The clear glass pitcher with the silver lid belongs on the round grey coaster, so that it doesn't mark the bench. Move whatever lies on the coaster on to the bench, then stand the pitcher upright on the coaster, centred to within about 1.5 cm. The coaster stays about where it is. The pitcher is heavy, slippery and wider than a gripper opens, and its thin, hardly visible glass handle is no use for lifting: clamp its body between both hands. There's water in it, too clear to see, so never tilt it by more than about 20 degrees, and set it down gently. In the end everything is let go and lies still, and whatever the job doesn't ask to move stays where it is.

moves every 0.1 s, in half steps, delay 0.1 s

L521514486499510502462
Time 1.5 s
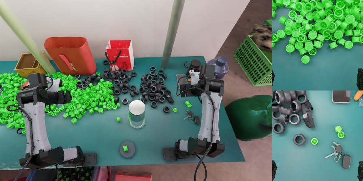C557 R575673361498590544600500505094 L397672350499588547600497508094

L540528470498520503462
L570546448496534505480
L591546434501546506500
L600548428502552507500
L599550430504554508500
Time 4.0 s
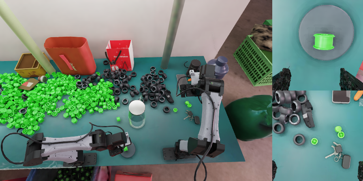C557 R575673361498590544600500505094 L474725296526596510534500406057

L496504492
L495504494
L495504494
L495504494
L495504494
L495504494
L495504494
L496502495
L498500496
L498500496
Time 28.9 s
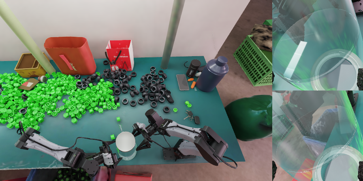C557 R495713297420526445460546579094 L476712291581538544529540413095

R476426489510470543500 L525340537491468423500
R476428489508470542500 L525344537492468421500
R477430490507470543500 L526346538491468420500
R477428490507472540500 L528346536493468420500
R478428489507472540500 L529344537492468421500
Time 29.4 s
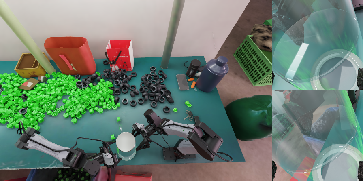C557 R494717298422525443458546578094 L475716291580540545529539413095

R478432489505476536500 L529354535495472428500
R476440492507480530500 L527368531497474435500
R478450493506484525500 L525386529500476444500
R478462496505488519500 L522404527501480453500
R478472499506492515500 L519424525502482461500
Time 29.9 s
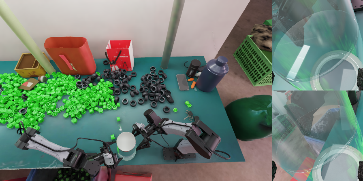C557 R494717298422523442457546577094 L476716291580539545530539413095

R482482501506494509500 L515442524506484469500
R482482501506494509500 L515442524506484469500
R482482501506494509500 L515440524506484469500
R480480500506494509500 L515440524505484471500
R482480501506494509500 L515440524505484471500
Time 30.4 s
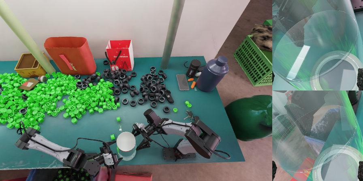C557 R494717298422523442456546577094 L476716291581538545531539413095

R482482501506494509500 L516440525505484471500
R482480501506494509500 L515440524505484471500
R482480501506494509500 L515440524505484471500
R482480501506494509500 L515440524505484471500
R478464496508490516500 L519412527502480458500
R476448492507484523500 L524384531498478446500
R477434490509480532500 L526362532496474436500
R477422487509476537500 L528340536493470427500
R478412486509476537500 L526330538494470425500
R478400486510476540500 L525318537493470424500
R478392489508476539500 L526310542494470422500
R482384491505474539500 L526300545494472422500
R482382494505474539500 L527294551497472422500
R484380498504474541500 L527290553497474422500
R484380495503474542500 L528286549501474420500
R482382491500472546500 L526284545500476417500
R481384485500470546500 L525286539500476417500
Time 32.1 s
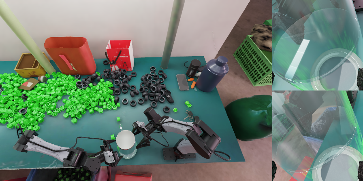C557 R495716301422526443459547578094 L476716294579539546532539413095

R481386483500470546500 L526288538499478419500
R482386481499470544500 L526288535497478418500
R482388481498470546500 L527290533497478418500
R480388480499470547500 L527290533497476418500
R480388480499470547500 L526290532497476418500
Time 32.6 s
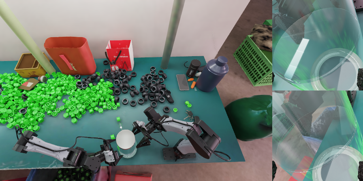C557 R495716301422526444459546579094 L476715294579539546532539413095

R480388480499470547500 L526290532497476418500
R480388480499470547500 L526290535497476418500
R480394480499470547500 L527294533497476418500
R480400480499470547500 L527298533499476416500
R480406480499470547500 L527304533499476416500
R480414480499470547500 L527310533499476416500
R480422480499470544500 L529318532499478416500
R482428481500470543500 L531324531497478418500
R482432481499474537500 L532336527498480423500
R481438483499478532500 L532350524501482430500
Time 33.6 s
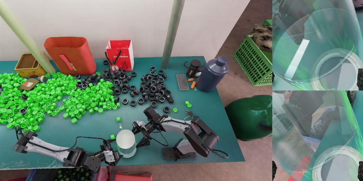C557 R494717302421525443458546578094 L476716294579539547532539414095

R481450485499482524500 L529370525502484438500
R481460488500484520500 L527388521503486447500
R483470489501488516500 L523408520504488455500
R483480492500492510500 L519428517504490465500
R483480492500492510500 L519428517504490465500
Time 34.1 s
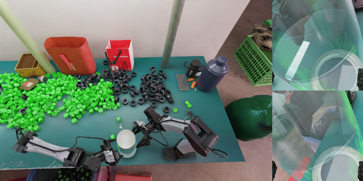C557 R494717302421524443457545578094 L476716294580538547532539414095

R483480492500492510500 L519428517504490465500
R483480492501490508500 L519428517504490465500
R483480492501490508500 L519428517504490465500
R483480492501490508500 L519428517504490465500
R483480492501490508500 L519428517504490465500
R483480492501490508500 L519428517504490465500
R483480492501490508500 L519428517504490465500
R488490496502496504500 L513454513505492476500
R493500502504500501500 L507482508506494489500
R497504508507502498500 L498494506506494495500
R503506512508504496500 L490508507506494502500
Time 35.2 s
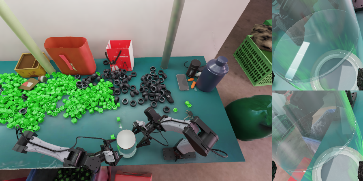C557 R495717302421523443457545578094 L476716294580538547532539414095

R509504517509502492500 L482504504504492505500
R515502519510500487500 L475502503501490508500
R525498524511496483500 L464496500501486516500
R535498524511494478500 L459480504498482516500
R545498517509492474500 L456464509499476514500
